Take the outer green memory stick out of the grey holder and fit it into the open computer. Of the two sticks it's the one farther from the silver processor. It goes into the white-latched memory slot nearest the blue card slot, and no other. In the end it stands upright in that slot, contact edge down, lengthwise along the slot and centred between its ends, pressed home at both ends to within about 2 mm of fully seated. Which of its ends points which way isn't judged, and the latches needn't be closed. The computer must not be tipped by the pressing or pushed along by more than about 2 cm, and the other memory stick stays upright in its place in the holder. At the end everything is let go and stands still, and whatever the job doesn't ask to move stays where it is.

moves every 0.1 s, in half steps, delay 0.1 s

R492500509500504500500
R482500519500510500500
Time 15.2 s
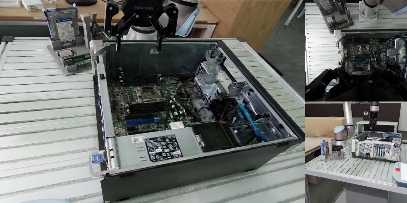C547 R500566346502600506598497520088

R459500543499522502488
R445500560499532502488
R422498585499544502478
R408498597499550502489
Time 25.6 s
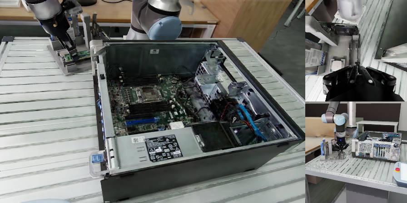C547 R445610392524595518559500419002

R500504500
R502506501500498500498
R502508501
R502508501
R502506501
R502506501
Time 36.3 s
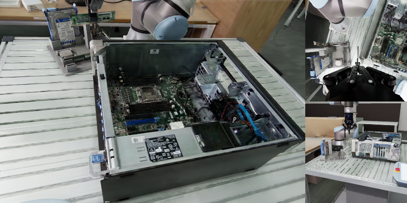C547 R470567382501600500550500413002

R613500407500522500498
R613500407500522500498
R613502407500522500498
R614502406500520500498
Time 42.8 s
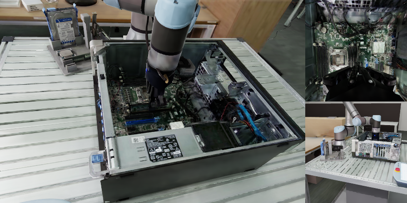C547 R514613345501600500525500403002

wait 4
R500502500
hold
R500502500
R500502500
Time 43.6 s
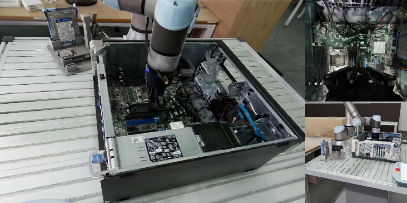C547 R514614345501600500525500403002

hold
hold
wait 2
R499502502500500500518
R499500502500500500518
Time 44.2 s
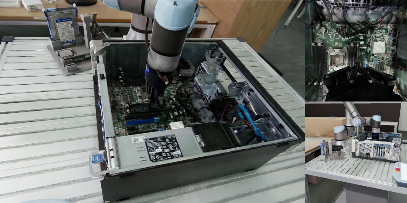C547 R514614345501600499525499403002

R499500502500500500517
R500498500500500500505
R500500500
R500500500
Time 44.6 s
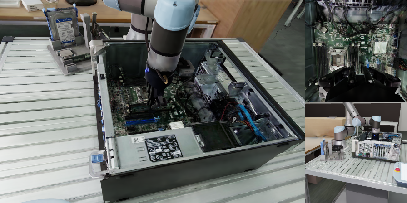C547 R514614345501600500525500403020

hold
hold
hold
hold
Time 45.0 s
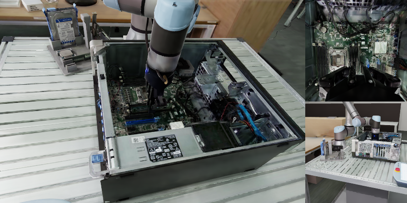C547 R514614345501600500525499403019

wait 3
R500496500
R500494500
R500486500
R499482497
R499464497
R501454498
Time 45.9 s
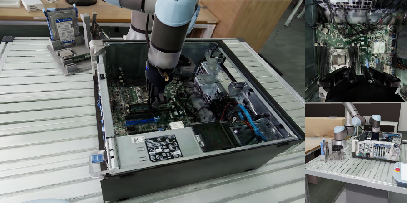C547 R514611345501600500525500403019

R501426503
R498408506
R494386527
R488380547
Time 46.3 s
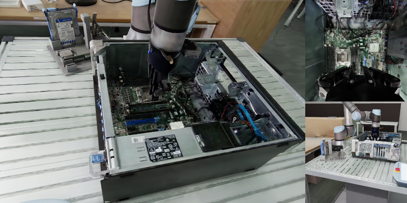C547 R514596347501600500525500403019

R480388576
R475400587
R477426588
R481442579
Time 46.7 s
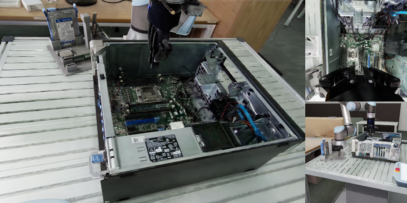C547 R510577361501600499525499403019

R487464556
R489474541
R495490518
R499496509
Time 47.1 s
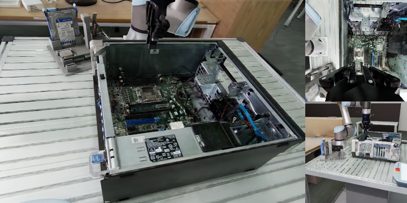C547 R508571370500600499525499403019

hold
hold
hold
hold
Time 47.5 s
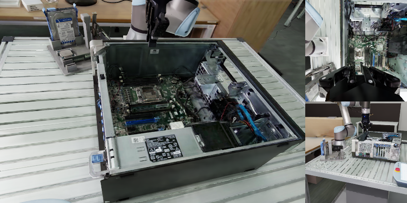C547 R508571370501600499525499403019

hold
hold
hold
hold
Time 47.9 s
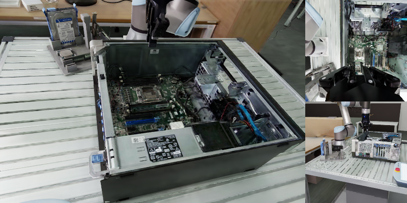C547 R508572370501600500525499403020

hold
hold
hold
hold
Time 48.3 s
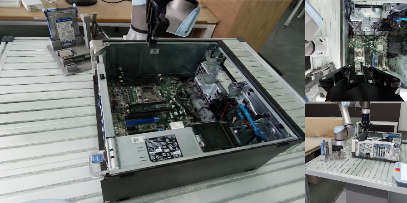C547 R508572370501600500525499403020

done
